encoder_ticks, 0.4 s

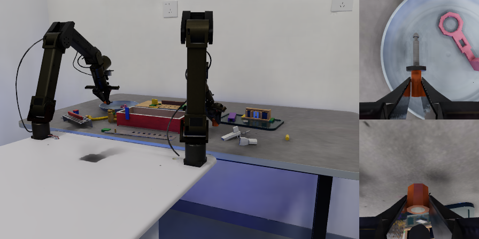R joints 21 87 47 -26 23 -135, 330 -258 47, 45 -25 -86, 50 87 1, 24. L joints 7 114 84 -37 -1 -4, 457 357 51, 35 6 -93, 17 -98 0, 12. Camera -817 -631 371, 88 40 -26, 41 -91 -1
2288,3034,2583,1750,2312,513,24,2122,3344,3005,1625,2032,2006,12

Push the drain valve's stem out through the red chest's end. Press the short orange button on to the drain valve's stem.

2249,3040,2663,1618,2216,536,0,2083,3275,3047,1511,2056,2056,0
